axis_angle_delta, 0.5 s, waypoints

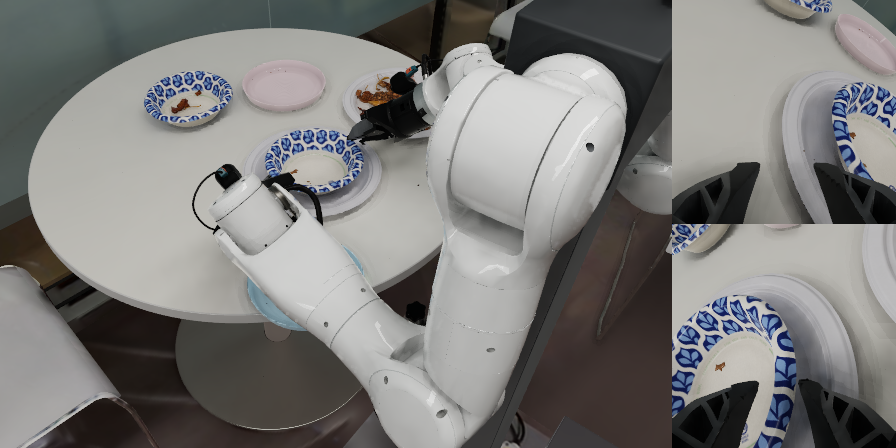R 427 -150 60, 70 24 -67, -24 -81 -53, 24. L 462 95 63, 62 -50 -60, -29 -86 42, 33. Camera -126 576 764, 45 -54 -71, -77 -64 0

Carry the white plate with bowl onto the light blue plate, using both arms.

right position: -1.3 -1.9 2.4; rotation: -0.74 -0.65 -0.18 0.8; gripper: 3.0
left position: 0.0 0.0 0.0; rotation: 0.93 -0.19 0.33 0.1; gripper: 3.1
